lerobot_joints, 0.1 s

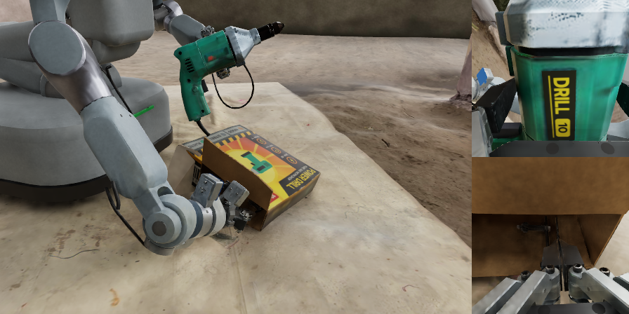R joints -40 69 -2 21 21 33 -64, 432 -148 37, 31 85 -43, 90 -41 -17, 3. L joints 81 -54 -4 -109 -80 24 35, 303 -49 409, 36 -93 11, -37 -3 93, 89. Camera 627 -885 532, -28 87 -41, 95 31 0
{"right_j1.pos": -40.5, "right_j2.pos": 69.1, "right_j3.pos": -2.1, "right_j4.pos": 20.7, "right_j5.pos": 20.8, "right_j6.pos": 32.7, "right_j7.pos": -64.4, "right_grip.pos": 3, "left_j1.pos": 80.8, "left_j2.pos": -54.0, "left_j3.pos": -4.2, "left_j4.pos": -109.0, "left_j5.pos": -80.0, "left_j6.pos": 24.1, "left_j7.pos": 35.2, "left_grip.pos": 88}

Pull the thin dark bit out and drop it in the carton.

{"right_j1.pos": -37.7, "right_j2.pos": 72.3, "right_j3.pos": -2.9, "right_j4.pos": 15.6, "right_j5.pos": 19.8, "right_j6.pos": 34.2, "right_j7.pos": -63.3, "right_grip.pos": 0, "left_j1.pos": 80.9, "left_j2.pos": -54.1, "left_j3.pos": -3.9, "left_j4.pos": -109.2, "left_j5.pos": -80.0, "left_j6.pos": 24.0, "left_j7.pos": 36.1, "left_grip.pos": 49}
